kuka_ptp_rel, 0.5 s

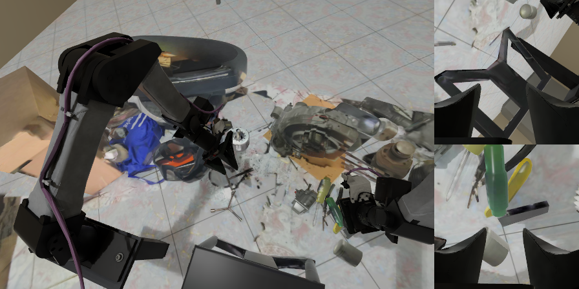R joints -1 166 51 41 -7 -27, 265 -310 92, 28 11 -95, 45 -89 3, 49. L joints -13 152 72 -5 50 -21, 298 101 236, -11 -76 -64, 14 -65 74, 60. Camera 83 -15 821, 43 27 -86, 29 -94 -15

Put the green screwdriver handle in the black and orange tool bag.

R: PTP_REL {A1 0.22, A2 1.27, A3 1.27, A4 -0.01, A5 0.11, A6 0.28}
R: GRIP(48.4)
L: GRIP(60.0)
